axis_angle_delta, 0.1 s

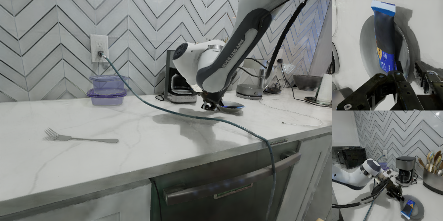R 580 -303 24, 5 -75 -66, -6 66 -75, 24. Camera 50 328 251, 79 -52 -31, -53 -84 6

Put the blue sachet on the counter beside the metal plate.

position: 0.0 0.0 0.1; rotation: -0.12 -0.83 0.54 0.6
